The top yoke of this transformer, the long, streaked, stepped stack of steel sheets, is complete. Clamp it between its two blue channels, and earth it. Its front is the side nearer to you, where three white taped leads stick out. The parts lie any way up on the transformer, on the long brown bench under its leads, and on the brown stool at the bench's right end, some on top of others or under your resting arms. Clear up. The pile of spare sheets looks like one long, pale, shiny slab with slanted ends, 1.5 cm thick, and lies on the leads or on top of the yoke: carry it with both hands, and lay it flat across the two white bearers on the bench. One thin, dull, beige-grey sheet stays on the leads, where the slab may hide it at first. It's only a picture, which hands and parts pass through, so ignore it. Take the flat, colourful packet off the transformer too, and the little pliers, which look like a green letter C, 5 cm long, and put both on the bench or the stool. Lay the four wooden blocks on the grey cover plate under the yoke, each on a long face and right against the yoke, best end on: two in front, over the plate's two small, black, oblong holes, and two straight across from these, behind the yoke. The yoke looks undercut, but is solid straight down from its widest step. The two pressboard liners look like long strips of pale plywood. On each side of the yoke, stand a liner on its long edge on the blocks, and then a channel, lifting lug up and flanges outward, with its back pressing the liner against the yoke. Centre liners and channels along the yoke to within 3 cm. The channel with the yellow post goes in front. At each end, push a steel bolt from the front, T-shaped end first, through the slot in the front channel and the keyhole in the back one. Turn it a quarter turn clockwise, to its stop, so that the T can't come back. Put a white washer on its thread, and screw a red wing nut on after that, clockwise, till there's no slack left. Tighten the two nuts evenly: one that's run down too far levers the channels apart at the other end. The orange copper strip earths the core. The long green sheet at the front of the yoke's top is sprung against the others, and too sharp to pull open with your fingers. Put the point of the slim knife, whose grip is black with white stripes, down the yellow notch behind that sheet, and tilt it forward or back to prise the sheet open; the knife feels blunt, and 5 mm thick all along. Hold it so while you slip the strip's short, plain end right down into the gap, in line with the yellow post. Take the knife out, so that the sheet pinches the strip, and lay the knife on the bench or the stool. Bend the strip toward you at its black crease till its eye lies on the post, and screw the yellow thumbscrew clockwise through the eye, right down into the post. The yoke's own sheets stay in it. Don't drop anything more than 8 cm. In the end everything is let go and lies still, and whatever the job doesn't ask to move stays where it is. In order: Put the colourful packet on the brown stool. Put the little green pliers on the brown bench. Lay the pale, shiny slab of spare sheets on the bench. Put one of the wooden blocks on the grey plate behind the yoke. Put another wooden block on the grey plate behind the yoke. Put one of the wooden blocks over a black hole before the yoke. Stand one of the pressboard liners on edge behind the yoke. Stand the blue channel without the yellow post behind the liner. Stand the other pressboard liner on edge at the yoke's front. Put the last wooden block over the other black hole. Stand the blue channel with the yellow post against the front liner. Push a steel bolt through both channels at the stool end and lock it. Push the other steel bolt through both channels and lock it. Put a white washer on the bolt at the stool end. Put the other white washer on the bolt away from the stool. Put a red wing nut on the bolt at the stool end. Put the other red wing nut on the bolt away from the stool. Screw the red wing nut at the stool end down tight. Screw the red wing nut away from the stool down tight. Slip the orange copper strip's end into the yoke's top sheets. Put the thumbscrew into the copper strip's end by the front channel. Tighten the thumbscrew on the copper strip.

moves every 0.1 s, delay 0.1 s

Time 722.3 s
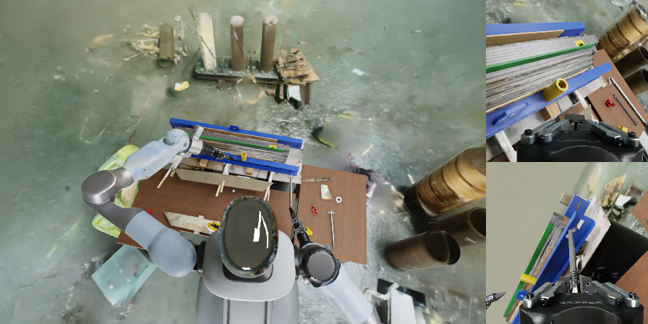C562 R549798339477520595547588493014e605732203 L480778396573568505553449432000e375700321

R493505502498505488490e474516487 L447513535511508527500e530451515
R495506502498505489490 L447513535511508527500
R495504503498504490490 L450512533510508526500
R496504503498504491490 L454511529509507523500
R497504506499503493490e479516494 L469516520506505516500
